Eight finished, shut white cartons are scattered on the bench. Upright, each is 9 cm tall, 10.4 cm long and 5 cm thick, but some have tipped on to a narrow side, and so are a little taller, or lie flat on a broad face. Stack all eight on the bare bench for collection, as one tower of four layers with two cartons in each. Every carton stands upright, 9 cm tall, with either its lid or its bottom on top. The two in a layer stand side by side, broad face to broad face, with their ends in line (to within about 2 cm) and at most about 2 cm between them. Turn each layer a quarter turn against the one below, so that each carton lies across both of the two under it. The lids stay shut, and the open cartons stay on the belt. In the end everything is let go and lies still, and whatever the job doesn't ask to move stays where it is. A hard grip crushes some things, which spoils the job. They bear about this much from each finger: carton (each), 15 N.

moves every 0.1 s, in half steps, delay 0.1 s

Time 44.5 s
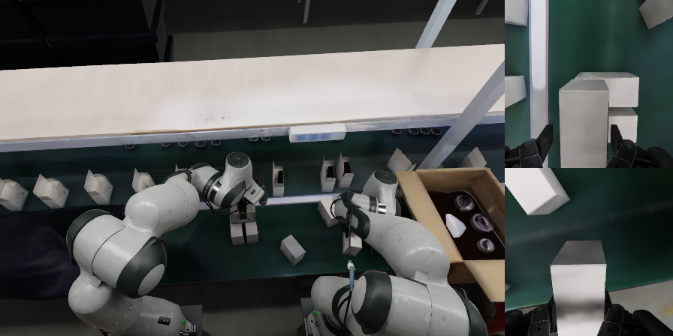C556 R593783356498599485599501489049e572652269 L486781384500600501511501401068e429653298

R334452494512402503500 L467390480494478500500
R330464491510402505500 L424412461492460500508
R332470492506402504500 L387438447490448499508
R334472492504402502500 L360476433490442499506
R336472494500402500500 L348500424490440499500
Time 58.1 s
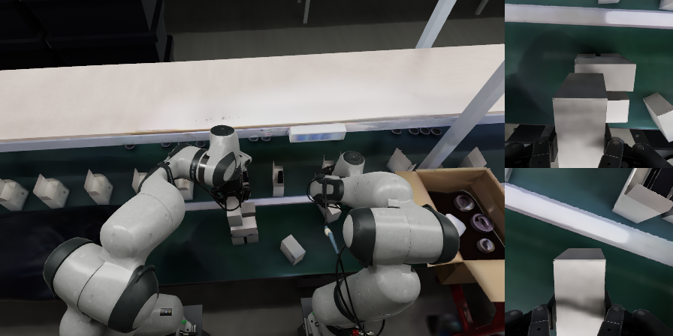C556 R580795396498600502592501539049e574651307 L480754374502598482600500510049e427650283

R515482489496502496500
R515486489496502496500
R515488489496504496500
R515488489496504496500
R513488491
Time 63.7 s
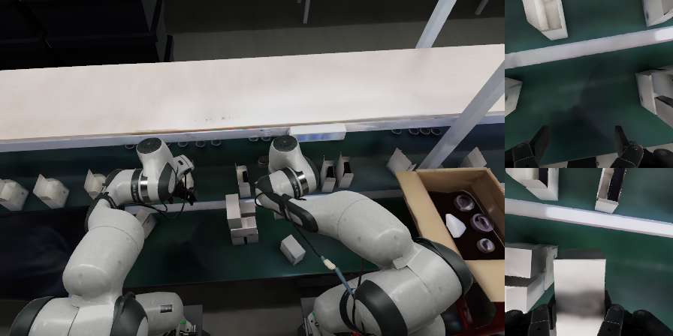C556 R519756383501600503598498520049e572650281 L429756378505600502599495487076e424651263

R388462463494514500500 L354534491520520497500
R408492468492512500500 L358534493520520497500
R425514475490510499500 L358536493518520499500
R449524481490508499500 L360538495518520499500
R465524486492506500500 L360544497518520499500
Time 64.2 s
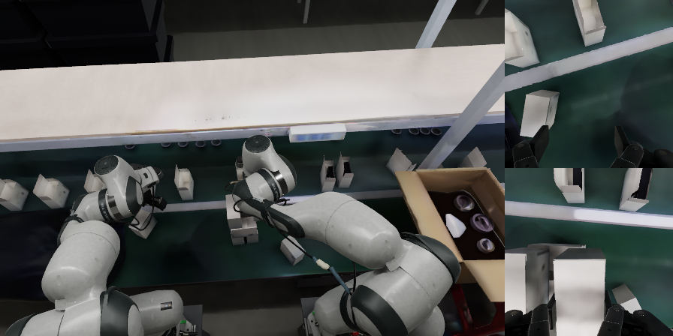C556 R501751378501600504599499515049e569650282 L400763378507599514597497475076e420651262

R479516491494506500500 L376564500516518499500
R484508493496504500500 L390582503512516499500
R488502493 L424600503508512499500
R490500493 L453608507506510496500
R492498494 L481600509504506496500
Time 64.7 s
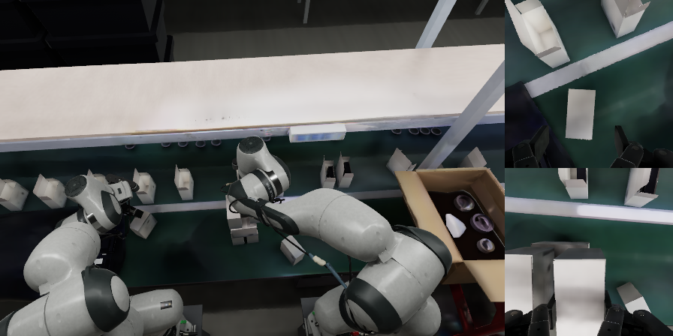C556 R498753378502600502599498514049e567650286 L377775377507597523594502465076e414650269

R492500494 L499590510502504496500
R494500494 L505566510
R498500494 L505546508
L504524506
L504510506
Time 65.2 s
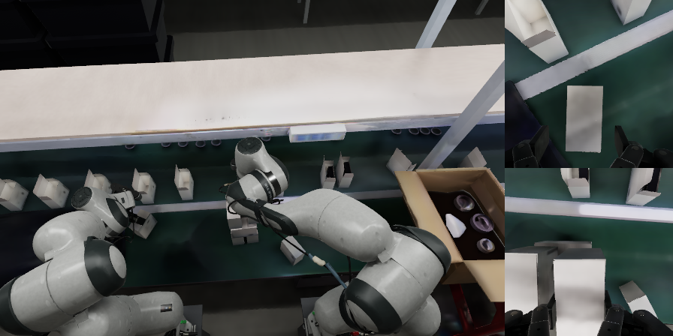C556 R497753377501600501599499513049e567650286 L376789377507597523592502462076e410650282

R504500500 L504502506502498494500
R504500500 L505500508502498494500
L505498508502498494500
L505498508
L504500506
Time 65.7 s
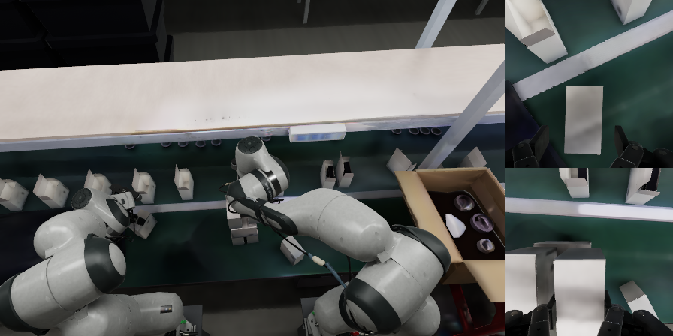C556 R497753377501600501599499512049e567650286 L376790377509597524593501462076e410650283

L502500504
hold
hold
hold
hold
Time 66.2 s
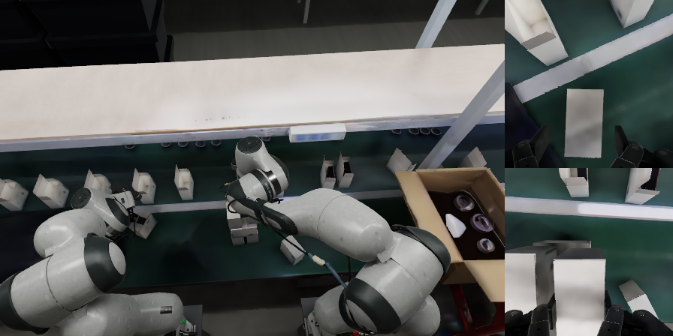C556 R497753377502600501599498512049e567650286 L376790378509596525593501463076e409650284

hold
hold
hold
hold
hold
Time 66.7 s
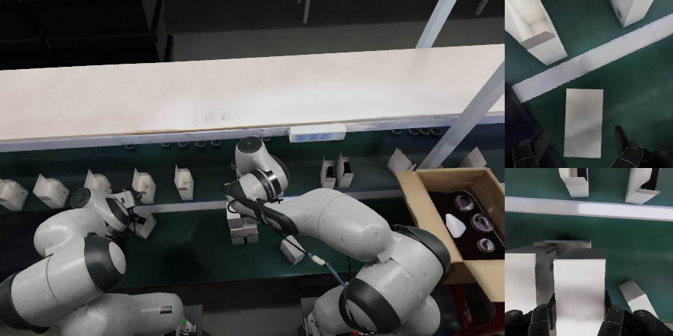C556 R497753377502600501599498512049e567650286 L376790378510597524593500463076e409650284

hold
R498502500 L500510500
R494506500 L502522502
R490512497500502500500 L502540504
R486516499 L501554508
R486520499 L497560512
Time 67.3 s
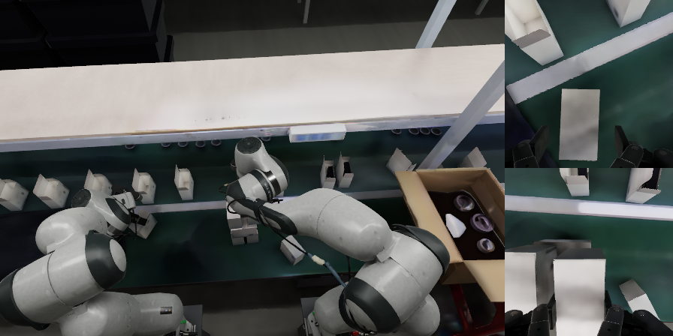C556 R497754376502600500599498513049e566650286 L377792378512596525593498462076e409650287

R486522503 L493560514500500506500
R486524505 L489552511500500508500
R486524507504504502500 L487542509500500508500
R486522507504504502500 L486532507500498508500
R488522507506504502500 L486524507500498506500
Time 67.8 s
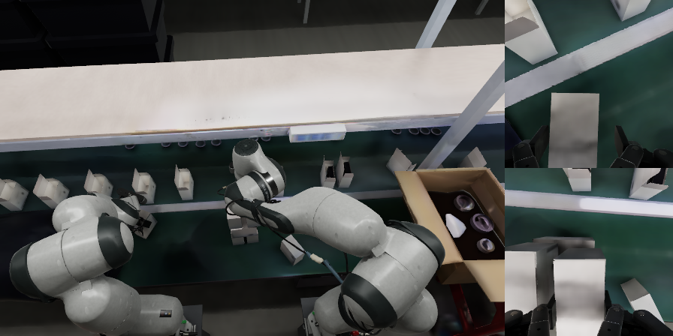C556 R496757375503600498599498514049e565650288 L379801379512596524593498462076e409652298

R490516507506504502500 L488514505500498506500
R492514505506504502500 L490508503500500506500
R496510506506504502500 L492504501500500506500
R496508506506504502500 L494504502502500506500
R496506506506506502500 L494504500502500506474
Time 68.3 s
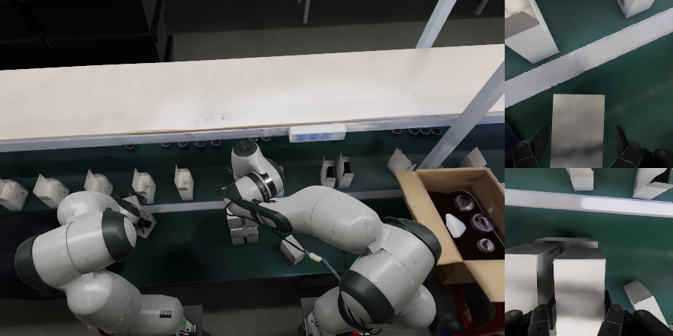C556 R495759376502600498599498514049e565650290 L378803380512596524593498462076e410653301

R496506506506504502500 L494504500500500506474
R498506502504504502500 L498504498500498504477
R502506500 L500504496500498502487
R502504498 L500502496
R502502498 L502502496
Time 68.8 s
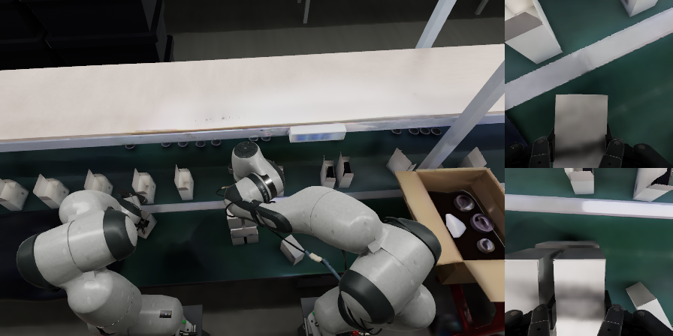C556 R494760377501600500599499512049e564650290 L377803381509597524593500462050e410653302

R502500498502500498506 L502502496
R502500496502500498506 L502502496
R502500496502500498505 L502496496
L502490496
R504484500 L502476496
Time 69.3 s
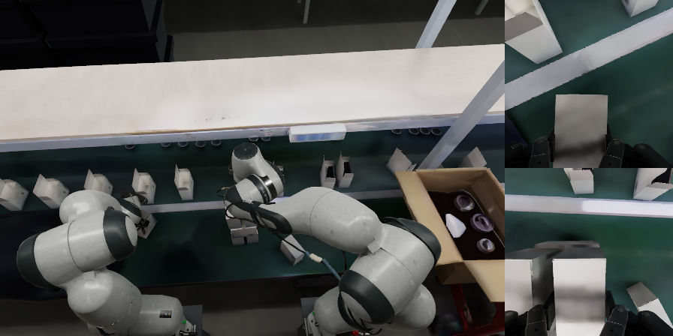C556 R494761376501600500599499511056e565650290 L377803381509597524593501462050e410653302

R504470500 L502460496
R504448500 L502438494
R504432498 L500422492
R515412491494494496500 L503424488
R525400484490488495500 L503434484502500494500
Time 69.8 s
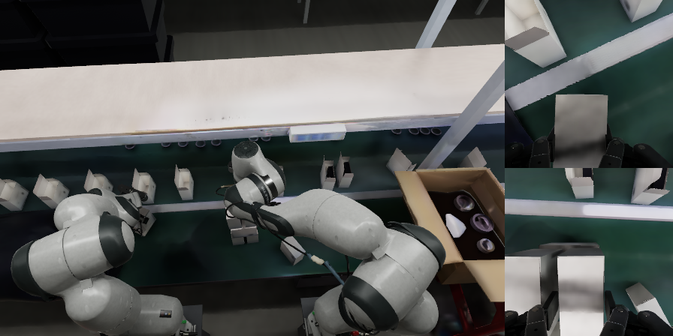C556 R494755376501600502599499511056e566650286 L377798382507597524593503463050e409652297

R564420464484476493521 L503452480500500494500
R598446444480468493521 L503470480
R621482427478464493518 L503480482
R629506416478464495509 L503486484
R634524408478464497500 L501486484
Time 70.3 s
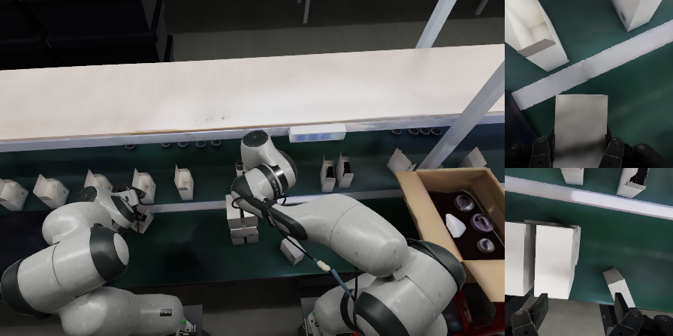C556 R508745370507600496597495525077e571650278 L377793382508596525593502463050e409650290

R634530406478464497500 L501486484
R624546412480464497500 L501486488
R615558419480464497500 L500488492
R588582435484470499500 L502492496
R565598450486474499500
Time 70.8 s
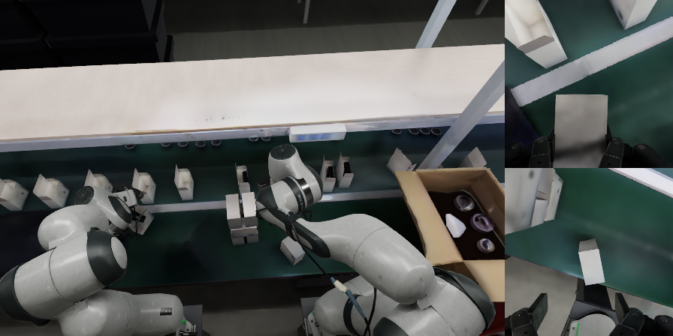C556 R530754356512598485590496543077e578653266 L377791380509597524593500463050e409650287

R536612472490478501500
R519620487492482501500 L500504500
R506618496492484501500 L500504502
R502616502492486500500 L500504502
R498598506492488500500 L498504502
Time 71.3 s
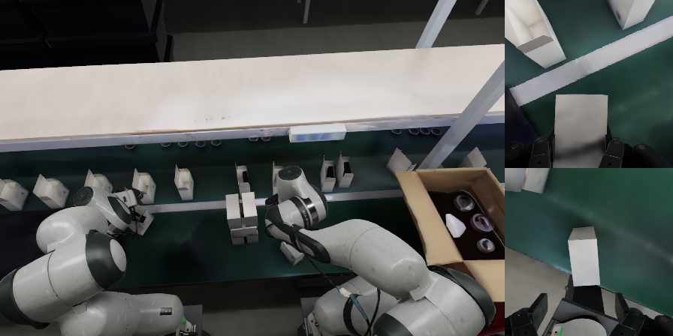C556 R537774350514597482585498552077e578652269 L377791380510597524593500463050e409650286

R498584508492488500500 L498504502
R495560510492490500500 L498504502
R495542510494492500500 L498504502
R495524510496494502500 L498504502
R495510510498494502500 L498504502
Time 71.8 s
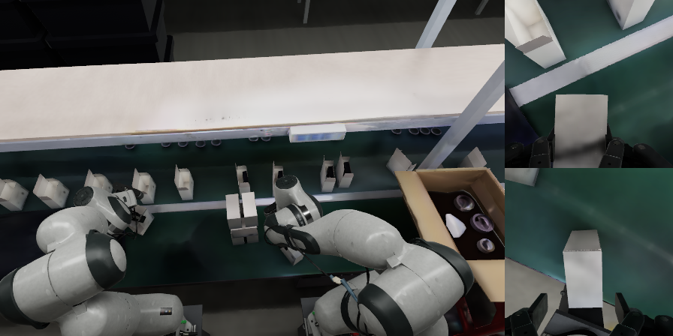C556 R537788350515597480584499555077e573650280 L377791380510597524593500463050e409650286

R497502510498494502500 L498504502
R497498510 L498502504
R497498510 L498502504
R497498510 L498500504
R497498510 L498500506
